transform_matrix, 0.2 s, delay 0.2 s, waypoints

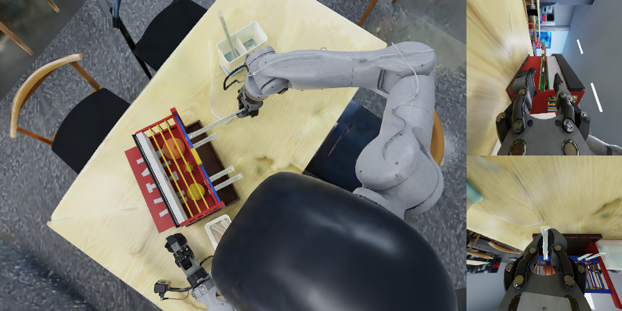R 364 -280 92, 11 22 -97, -90 44 0, 9. L 299 155 98, 95 -30 -1, 1 0 100, 33. Camera 196 -3 1179, 10 -13 -99, -80 -60 0
right matrix: -0.425 -0.898 0.110 0.364 -0.871 0.440 0.221 -0.280 -0.247 -0.002 -0.969 0.092; gripper: 0.009
left matrix: 0.300 0.005 0.954 0.299 0.954 -0.004 -0.300 0.155 0.003 1.000 -0.006 0.098; gripper: 0.033

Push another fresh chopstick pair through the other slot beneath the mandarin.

right matrix: -0.424 -0.899 0.110 0.370 -0.870 0.438 0.224 -0.266 -0.250 -0.001 -0.968 0.093; gripper: 0.003
left matrix: 0.301 0.006 0.953 0.299 0.953 -0.004 -0.301 0.156 0.002 1.000 -0.007 0.098
